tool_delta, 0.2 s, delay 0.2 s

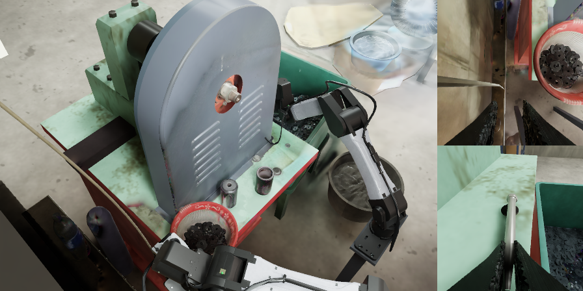R 90 982 1016, -80 35 48, 52 1 86, 12. L -84 811 287, -37 86 35, 68 -1 74, 29. Camera 1006, 0 78 63, 100 0 0

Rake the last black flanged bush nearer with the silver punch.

R505497461500496501488 L500500500500500500501
